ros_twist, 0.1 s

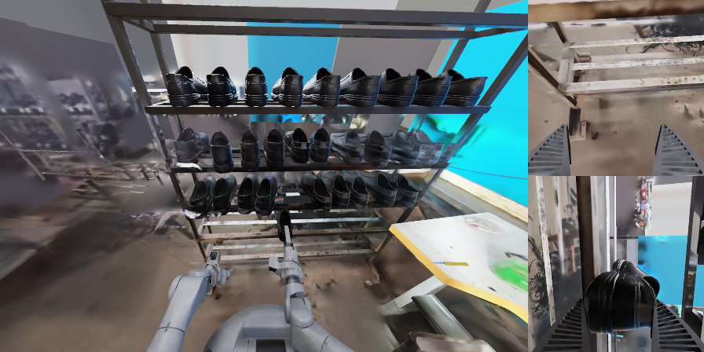R 560 -97 -151, 99 -3 -16, 16 1 99, 91. L 438 234 -281, 52 0 -86, -1 -100 -1, 119. Base. Camera 44 25 559, 84 0 -54, 0 -100 1

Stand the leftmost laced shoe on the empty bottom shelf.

right_twist: {linear: {x: 0.000, y: 0.000, z: 0.000}, angular: {x: 0.00, y: 0.00, z: 0.00}}
right_gripper: {position: 0.050}
left_twist: {linear: {x: 0.000, y: 0.000, z: 0.000}, angular: {x: 0.00, y: 0.00, z: 0.00}}
left_gripper: {position: 0.119}
cmd_vel: {linear: {x: 0.000, y: 0.000}, angular: {z: 0.00}}
